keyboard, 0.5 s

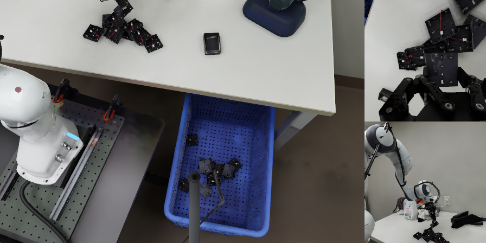R -212 716 743, 25 97 -7, -44 17 88, 58. Camera 831, 0 92 39, 100 0 0

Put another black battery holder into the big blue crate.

> d159 f7 s115 e14 j7 x40
